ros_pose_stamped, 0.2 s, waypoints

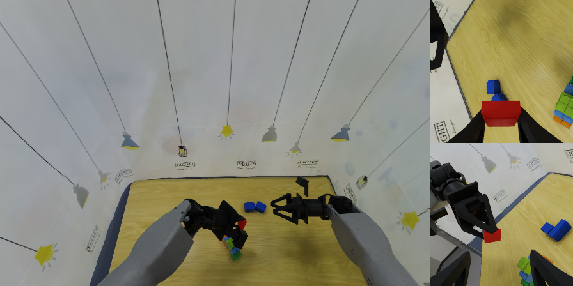R 449 -148 244, 4 100 -8, 70 -9 -71, 58. L 408 -29 217, 14 -72 -68, -66 45 -60, 31. Base. Camera 157 60 931, 64 -1 -77, 0 -100 1
right_pose: {position: {x: 0.4490, y: -0.1481, z: 0.2439}, orientation: {x: -0.687, y: -0.264, z: -0.268, w: 0.621}}
right_gripper: {position: 0.0576}
left_pose: {position: {x: 0.4081, y: -0.0292, z: 0.2170}, orientation: {x: 0.352, y: -0.847, z: 0.390, w: 0.080}}
left_gripper: {position: 0.0306}
base: {forward: 0.0000, left: 0.0000, turn_left: 0.000}

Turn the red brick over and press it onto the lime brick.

right_pose: {position: {x: 0.4496, y: -0.1496, z: 0.2437}, orientation: {x: -0.688, y: -0.263, z: -0.270, w: 0.620}}
right_gripper: {position: 0.0584}
left_pose: {position: {x: 0.4040, y: -0.0288, z: 0.2142}, orientation: {x: 0.332, y: -0.880, z: 0.334, w: 0.056}}
left_gripper: {position: 0.0000}
